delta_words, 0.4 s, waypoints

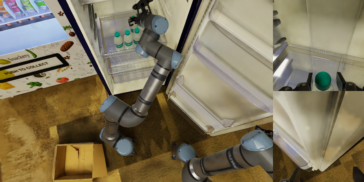R 528 763 66, 5 87 49, 99 0 -10, 87. L -50 806 710, -41 60 69, 87 5 48, 43. Camera 1490, -4 95 30, 100 5 0

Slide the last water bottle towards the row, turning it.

R open 1 L left 6 down 8 away 5 tipaway 0 close 26
